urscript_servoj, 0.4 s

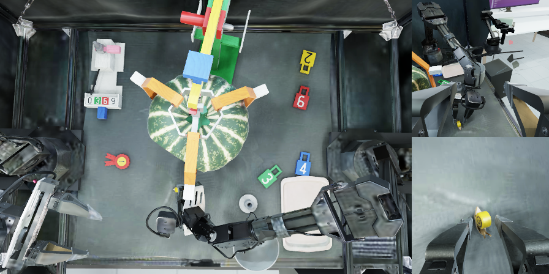R joints 23 36 -3 -53 45 57, -94 78 29, 39 53 -76, 91 -11 40, 29. L joints -50 -53 47 -126 -38 124, -137 211 343, -34 -90 -27, -94 35 -1, 62. Camera 0 -2 853, 9 0 -100, 1 -100 0
servoj([0.3929, 0.6242, -0.0444, -0.9164, 0.7899, 0.9872]) # right
rq_move(137) # right
servoj([-0.8732, -0.9250, 0.8287, -2.2009, -0.6583, 2.1703]) # left
rq_move(2) # left

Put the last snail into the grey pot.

servoj([0.3876, 0.6389, -0.0491, -0.9368, 0.7894, 1.0119]) # right
rq_move(132) # right
rq_move(7) # left
